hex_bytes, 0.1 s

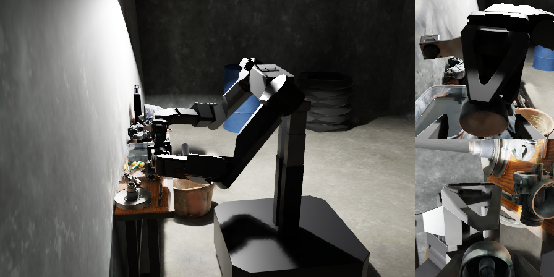R -223 660 1781, -1 30 -95, -6 95 30, 38. L -219 664 1762, -18 -10 98, 98 1 19, 51. Base. Camera 796, 0 34 94, 100 0 0

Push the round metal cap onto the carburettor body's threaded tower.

800800800800800800C82800800800800800800836800800800
